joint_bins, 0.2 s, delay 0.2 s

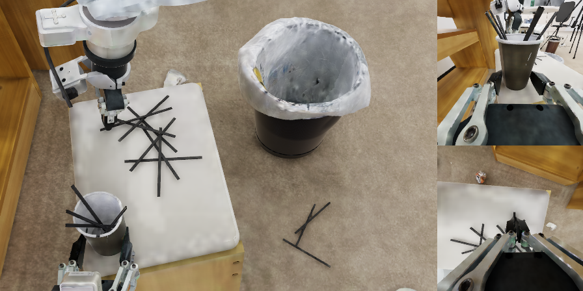R joints 60 87 -118 68 101 -36 -39, 593 -12 438, 8 17 -98, 92 -39 1, 3. L joints 81 -58 -30 -126 -24 19 24, 434 95 455, 75 -62 -23, -64 -77 0, 56. Camera 130 149 1138, 39 -33 -86, -64 -77 0

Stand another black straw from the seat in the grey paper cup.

137 128 128 128 126 124 119 0 128 128 128 128 128 128 128 128
